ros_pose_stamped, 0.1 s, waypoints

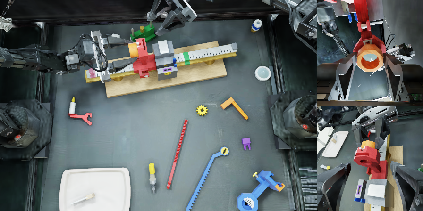R 251 11 236, -46 78 -42, 87 31 -39, 65. L 198 83 182, 18 -98 1, 97 18 17, 41. Camera -171 13 885, 27 -1 -96, -3 -100 0
right_pose: {position: {x: 0.2506, y: 0.0106, z: 0.2356}, orientation: {x: -0.567, y: -0.624, z: -0.157, w: 0.514}}
right_gripper: {position: 0.0650}
left_pose: {position: {x: 0.1985, y: 0.0829, z: 0.1825}, orientation: {x: 0.496, y: 0.501, z: -0.407, w: 0.580}}
left_gripper: {position: 0.0414}

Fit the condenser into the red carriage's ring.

right_pose: {position: {x: 0.2498, y: 0.0100, z: 0.2357}, orientation: {x: -0.566, y: -0.625, z: -0.157, w: 0.514}}
left_pose: {position: {x: 0.1974, y: 0.0837, z: 0.1830}, orientation: {x: 0.506, y: 0.493, z: -0.396, w: 0.586}}
left_gripper: {position: 0.0000}
